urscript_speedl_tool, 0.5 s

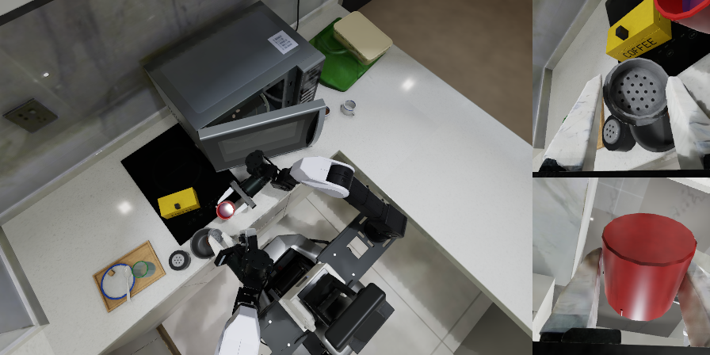R -127 812 188, -73 17 -66, 68 25 -69, 56. L -144 790 94, -65 30 70, 62 74 26, 47. Camera 926, 0 94 34, 100 0 0

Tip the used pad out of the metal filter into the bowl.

speedl(in_tool([0.000, 0.000, 0.000, 0.00, 0.00, 0.00]), a=5) # right
rq_move(214) # right
speedl(in_tool([0.037, -0.001, -0.027, -0.12, 0.11, -0.69]), a=5) # left
rq_move(247) # left
